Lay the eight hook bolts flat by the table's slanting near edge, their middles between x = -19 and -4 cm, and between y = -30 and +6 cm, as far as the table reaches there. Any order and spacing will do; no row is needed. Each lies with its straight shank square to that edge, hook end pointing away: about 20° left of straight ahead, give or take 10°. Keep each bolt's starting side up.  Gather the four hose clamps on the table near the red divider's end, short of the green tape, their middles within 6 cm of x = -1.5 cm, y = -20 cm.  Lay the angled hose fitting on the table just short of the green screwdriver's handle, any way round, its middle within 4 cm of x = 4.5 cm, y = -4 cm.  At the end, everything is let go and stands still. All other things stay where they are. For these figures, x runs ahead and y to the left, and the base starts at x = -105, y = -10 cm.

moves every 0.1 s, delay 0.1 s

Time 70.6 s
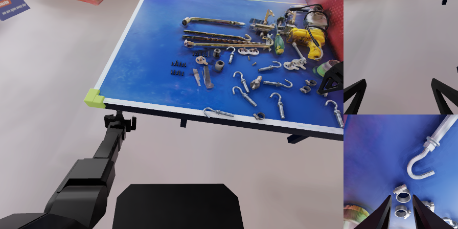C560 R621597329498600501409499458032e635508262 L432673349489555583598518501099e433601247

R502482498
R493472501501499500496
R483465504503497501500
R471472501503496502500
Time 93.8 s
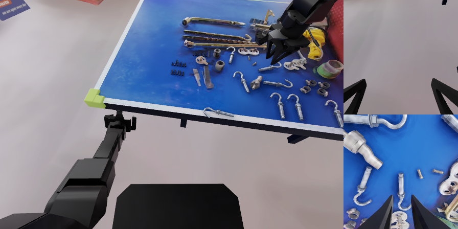C560 R582588355498600501477499597028e603502299 L432673349489555583598518501099e433601247

hold
R501509500
R501518500
R499522498
R499518499
R500510501
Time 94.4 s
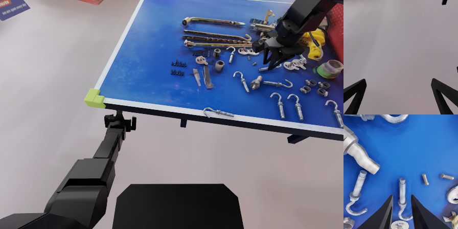C560 R582596355499600501477499597028e602505300 L432673349489555583598518501099e433601247

R500506501
R500506501
R499506501
R499503500499499500472
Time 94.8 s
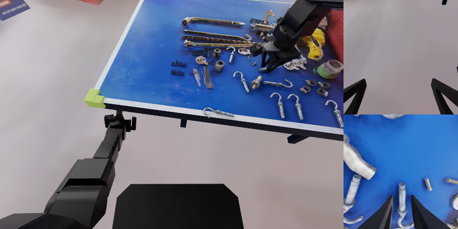C560 R582598356499600501477499597028e602507300 L432673349489555583598518501099e433601247

R499502500499499500472
R498502502501500500486
R499501500500500500492
R499502499500500501492
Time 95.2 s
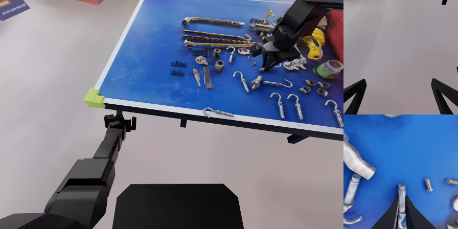C560 R583598356500600501476499597009e601507301 L432673349489555583598518501099e433601247

R499502499500500501492
R499489499
R499477499
R499465501
R494456505502500502492
R497466506503501502492
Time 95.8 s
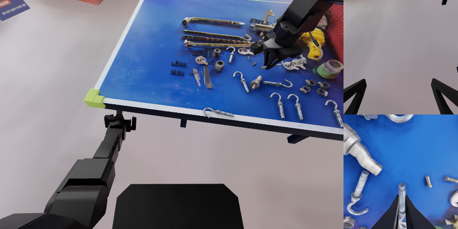C560 R582591355501600499475501597009e602504300 L432673349489555583598518501099e433601247

R499483503
R499493498
R498493499
R498493499
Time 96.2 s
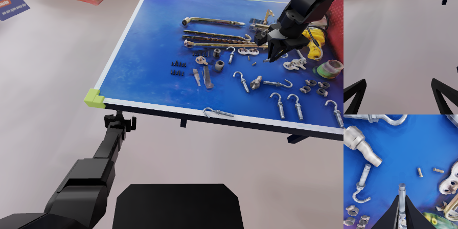C560 R582588356502600501476500597009e602501299 L432673349489555583598518501099e433601247

R498493499
R499493500
R500493502
R499495502
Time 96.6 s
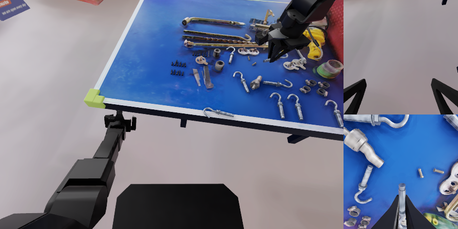C560 R582587356500600501476499597009e603501299 L432673349489555583598518501099e433601247

R500498501
hold
hold
R504499492500492500492
R508499485500485500492
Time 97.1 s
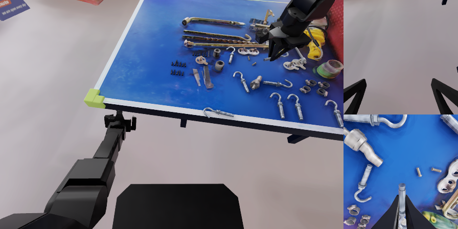C560 R582587355499600501472499596009e605500297 L432673349489555583598518501099e433601247

R512498475500482500492
R511497470500481501492
R504496479501488501492
R506498478501489500492
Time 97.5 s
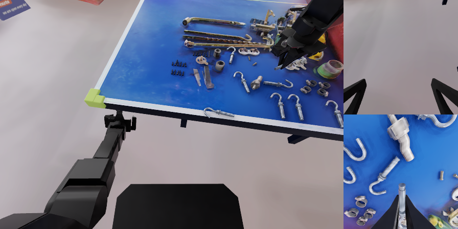C560 R588587345499600500453499588009e613499291 L432673349489555583598518501099e433601247

R511500473500485499492e518491481
R511500474500487498492e516492482
R515501472500488498492
R514501471500484499492
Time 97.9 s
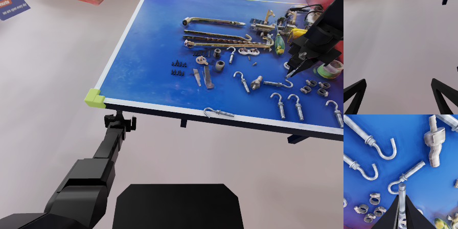C560 R592587336499600501438499578009e620496283 L432673349489555583598518501099e433601247

R512499473499488500492
R512501472500488499492e520504475
R515501472501484498492e522507471
R507502472499489502492
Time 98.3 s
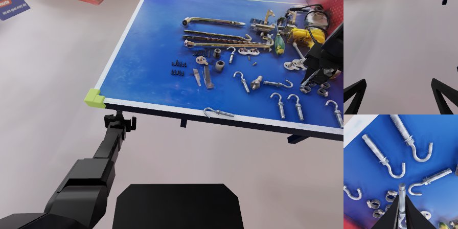C560 R598586326500600501424499565009e626495274 L432673349489555583598518501099e433601247

R508503471499487500492
R515502470500482498492
R508499479500489500492e515507475
R510503479500490499492e515513474
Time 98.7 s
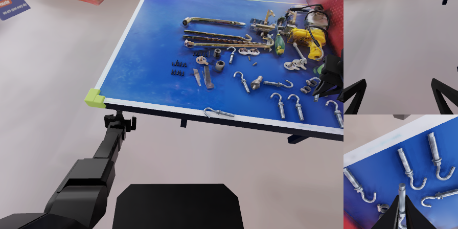C560 R603586315500600499414500551009e633496263 L432673349489555583598518501099e433601247

R507506480501483500492
R506511476499482500492
R509514480499483499492
R506514490499484499492e507514488
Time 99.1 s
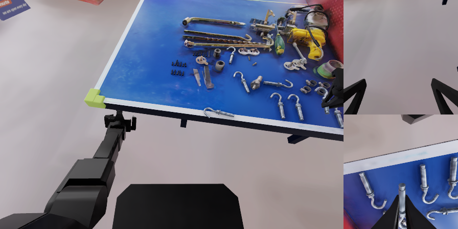C560 R606590308499600500403499525009e638500254 L432673349489555583598518501099e433601247

R505515494500487499492e506516491
R501519495500494500492
R504516498
R503513500
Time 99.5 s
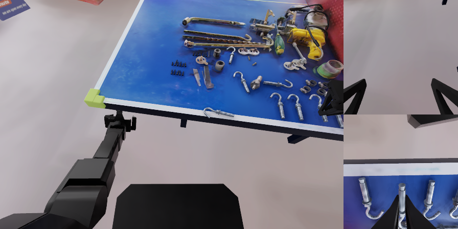C560 R606594306499600501401499516009e639504252 L432673349489555583598518501099e433601247

R504512500e501513501
R504511500e502514500
R503509502
R504505503500500499514
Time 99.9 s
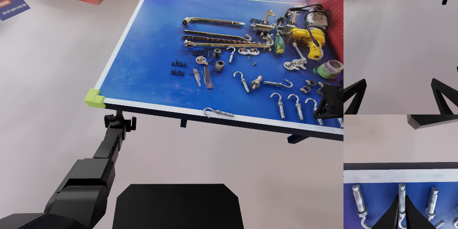C560 R605598306498600499401498515009e639506253 L432673349489555583598518501099e433601247

R504503503500500499511
R504503502500500498509
R504503501
R503503501
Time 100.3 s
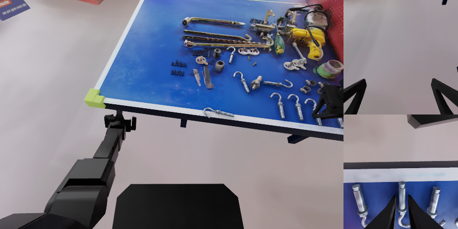C560 R606598306499600500401499516018e639507253 L432673349489555583598518501099e433601247

R503503501
R502491501
R502479500
R494471508502507501510
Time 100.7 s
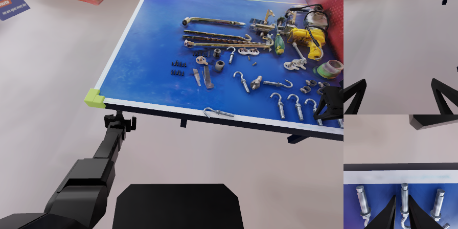C560 R607597305500600496401501516018e639506253 L432673349489555583598518501099e433601247

R488466516504514501510
R474474520502513502506
R465481526502511502500
R468486523502506502500
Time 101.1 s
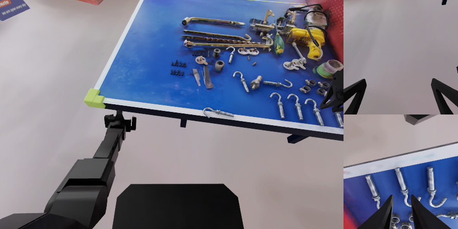C560 R603592311501600499408501540028e638509256 L432677349489555583598518501099e433605247

R472492522501506501500
R473500520499511501500
R475502522499510501500e486515529
R470500523499508502500
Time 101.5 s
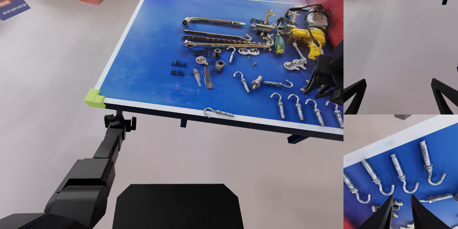C560 R593586320501600501414501550028e632508268 L432673349489555583598518501099e433601247

R471500523500511502500
R472500522500510502500
R470500523499510502500
R471500523499512502500
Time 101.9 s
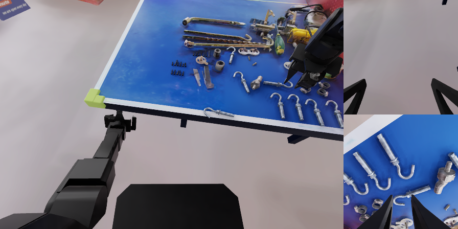C560 R584585329502600501423501564028e625514279 L432673349489555583598518501099e433601247

R470501522499510503500
R478499521500509501500
R488495520500510499500
R491492519501509499500
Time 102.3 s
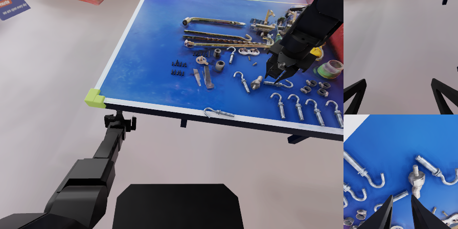C560 R573587337499600501433499575028e618517288 L432673349489555583598518501099e433601247

R492494514500507500500
R492496510500505500500
R493495508500503500500e491484508
R494499505e492481507
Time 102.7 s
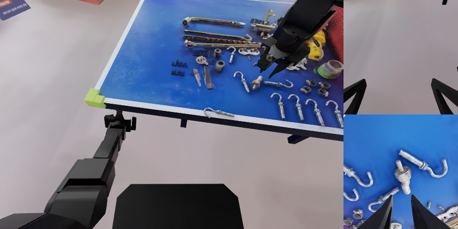C560 R571587340499600501439499579028e615515291 L432673349489555583598518501099e433601247

R500499502
R499503499
R499504500
R499504499e493483505
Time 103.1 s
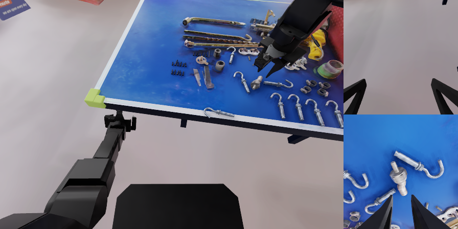C560 R570588340498600501439498579028e613512292 L432673349489555583598518501099e433601247

R499503499e494483504
R502496499
R496493501
R496493501
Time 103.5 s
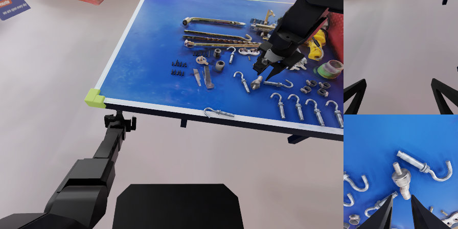C560 R572591340501600500439501579028e612510293 L432673349489555583598518501099e433601247

R496493501
R496493502
R496495501
R497498500
R498499499
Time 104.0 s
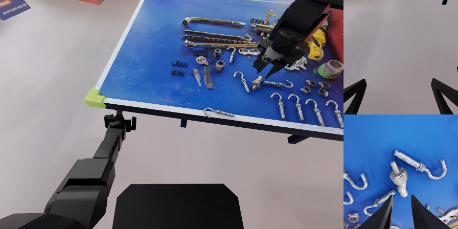C560 R571589340500600500438500579028e612509293 L432673349489555583598518501099e433601247

hold
hold
hold
hold
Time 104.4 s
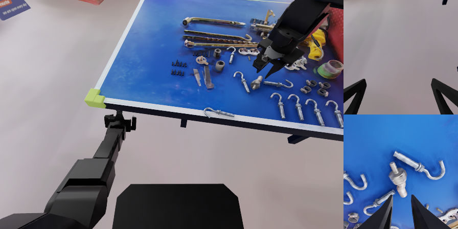C560 R571589340500600500438500579028e612509293 L432673349489555583598518501099e433601247

hold
R500507499
R499515499
R500520498
R501523495e493500506
R505521496e493496505
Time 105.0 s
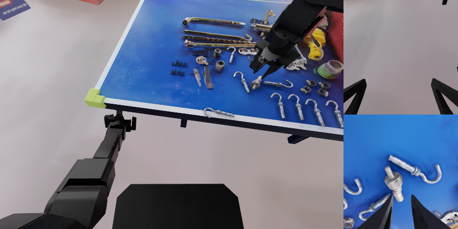C560 R568593341497600502438497579028e611509294 L432673349489555583598518501099e433601247

R508513497498500497500
R503507501
R503505503
R503505501500500499472
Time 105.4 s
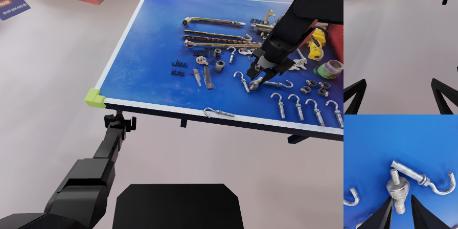C560 R569596340498600499438499579028e609508295 L432673349489555583598518501099e433601247

R504505500501500499472e498497501
R504505501501500499486e498497501
R505504498500500498486
R503504498499500498486
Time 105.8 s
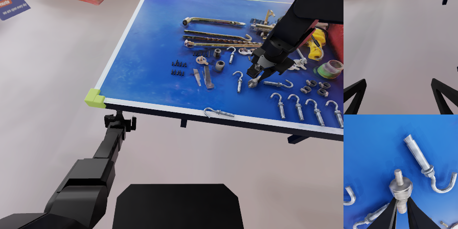C560 R570596341498600502438498579015e609507296 L432673349489555583598518501099e433601247

R502493497
R502482497
R501472501
R499467504
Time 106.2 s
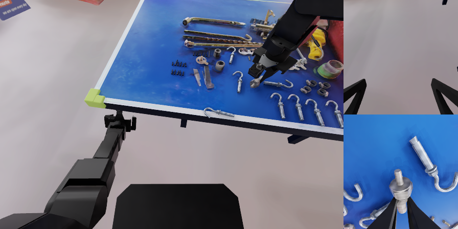C560 R570592340500600499438501579015e609505295 L432673349489555583598518501099e433601247

R498479503e500482497
R498491502e499488498
R502497499
R501499497
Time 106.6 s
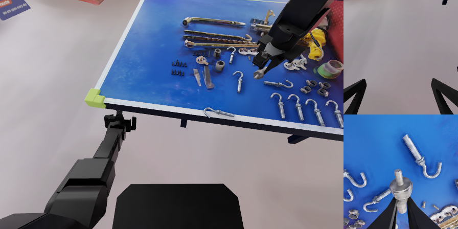C560 R570587341500600501438500579015e608500295 L432673349489555583598518501099e433601247

R500498498
R500498499
hold
hold
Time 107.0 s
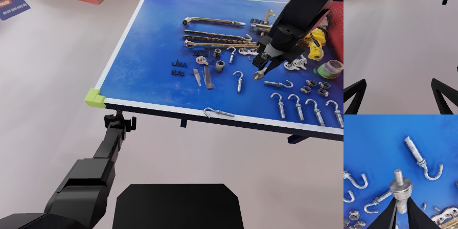C560 R569587340500600500438500578015e608500295 L432673349489555583598518501099e433601247

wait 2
R507499508501503501490
R514499516501507501490
R526499527501509499490
R533500534502509498490e488493507
R529500529502509497490e488493508
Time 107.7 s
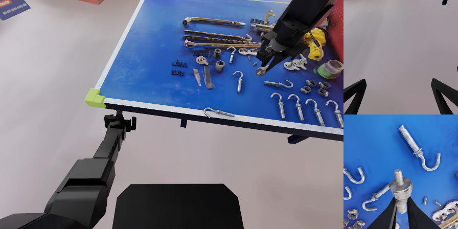C560 R576587348495600499446498584015e607499296 L432673349489555583598518501099e433601247

R529500527501507495490
R528500530501507498490
R529500527501507497490
R529500526501509496490
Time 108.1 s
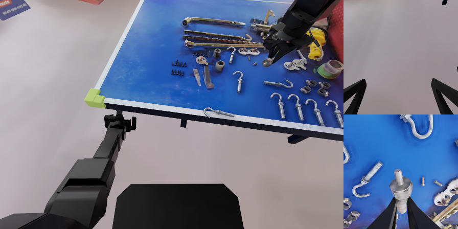C560 R583587356496600499452499588015e602498299 L432673349489555583598518501099e433601247

R528500527501509496490
R526506525502510496490
R524515518501511497490e489520510
R518523508499509498490e494525507
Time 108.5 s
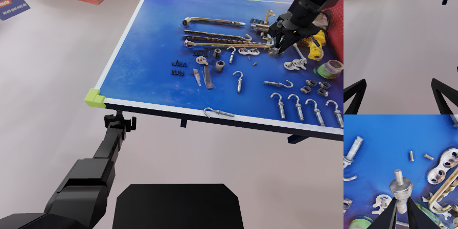C560 R591585365498600502462497592015e596500302 L432673349489555583598518501099e433601247

R511528503498508499490
R504522502499504499490
R503518502
R503516499
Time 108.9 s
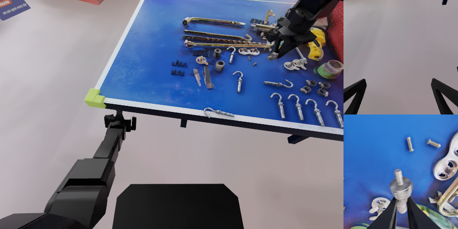C560 R593593366498600501468498595015e595506304 L432673349489555583598518501099e433601247

R503517498
R502515498
R501513498
R502511498499501499514
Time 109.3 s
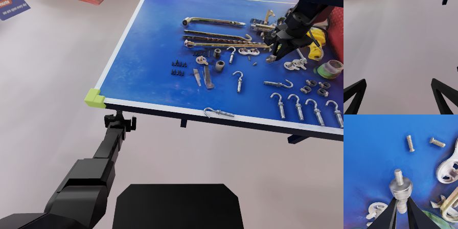C560 R593595366498600501468498595015e594508305 L432673349489555583598518501099e433601247

R502509498499501500512
R501508498499501500510
R501508498
R501508498
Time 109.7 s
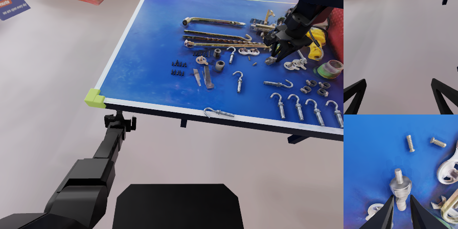C560 R593595366498600501468498595025e594508305 L432673349489555583598518501099e433601247

R501508498
R501497498
R501484499
R499473495501508499500
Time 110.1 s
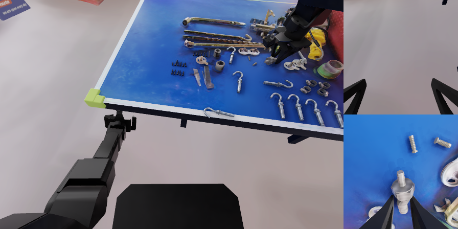C560 R594596365499600499470501595025e596509304 L432673349489555583598518501099e433601247

R496465492502515499500
R486470483503517505500
R489480475503517503500
R496494475500510502500
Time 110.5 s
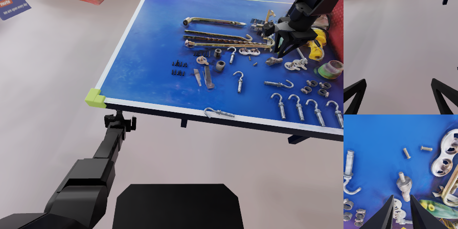C560 R588584361498600504496496600025e605507298 L432673349489555583598518501099e433601247

R498504466497507499500
R490500466499512499500
R487496464499507499500
R490495469499507500500
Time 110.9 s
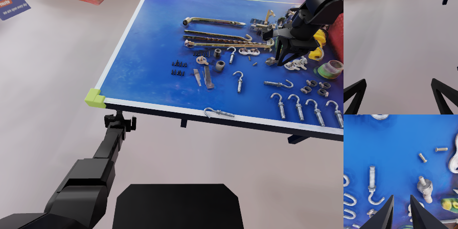C560 R586586349500600502512498599025e615506290 L432673349489555583598518501099e433601247

R490496474499507501500
R491496478500505501500
R493496482500505501500
R495495484499504501500
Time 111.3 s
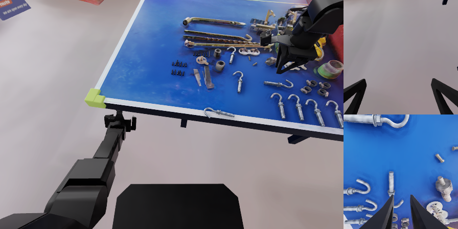C560 R583587341500600502523498597025e619505286 L432673349489555583598518501099e433601247

R496495488
R499498493
R501501497
R502504497
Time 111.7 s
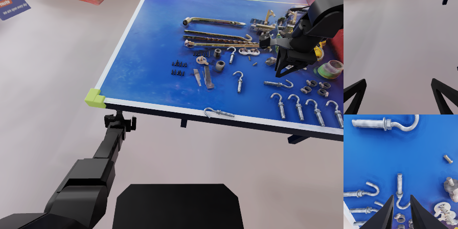C560 R581587339498600501524499597025e621504284 L432673349489555583598518501099e433601247

R503507497
R503506497
R505506496
R505506495
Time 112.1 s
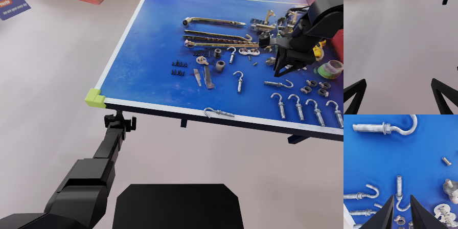C560 R580587340497600502525499597025e621504284 L432673349489555583598518501099e433601247

R504506495
R504506495
R505505496
R503503497
R502501499
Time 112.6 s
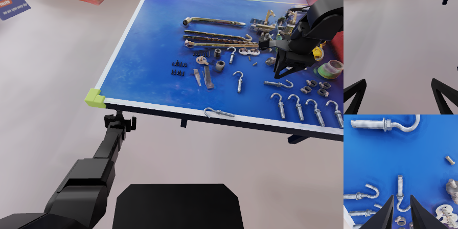C560 R581588339498600501525499597025e621505284 L432673349489555583598518501099e433601247

R502501499
hold
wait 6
R500509499500501500500
R500518498
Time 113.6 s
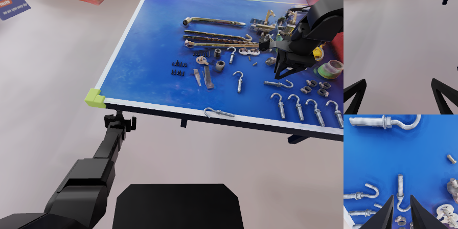C560 R582589339499600502525499597025e621506284 L432673349489555583598518501099e433601247

R500521496
R499517498
R499510502
R500507503
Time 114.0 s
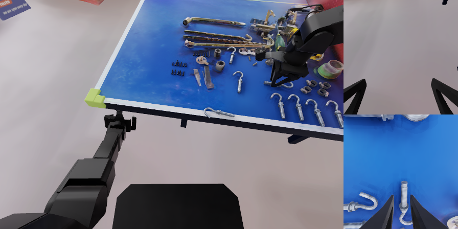C560 R582597337498600501526500597025e621508285 L432673349489555583598518501099e433601247

R499505502
R499505502
R498503502500500499475
R498502502500500499475
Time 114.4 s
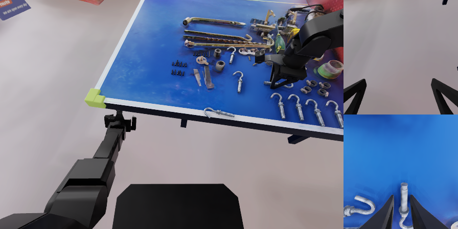C560 R583598337499600501526500597010e621509285 L432673349489555583598518501099e433601247

R498500502500500499488
R494499503500499500492e497504503
R496499502500499500492
R497500502501500501492
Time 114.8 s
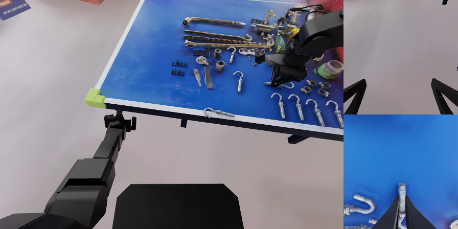C560 R583598337500600501526499596009e621510285 L432673349489555583598518501099e433601247

R497487502
R496475501
R493464504
R493455507503500502492
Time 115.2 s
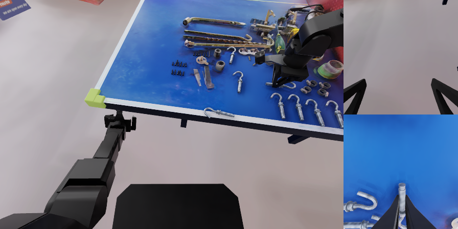C560 R584595336502600499526501597009e621509284 L432673349489555583598518501099e433601247

R493466508503500502492
R492481506502499503492
R492490504501499503492
R492490505502500503492
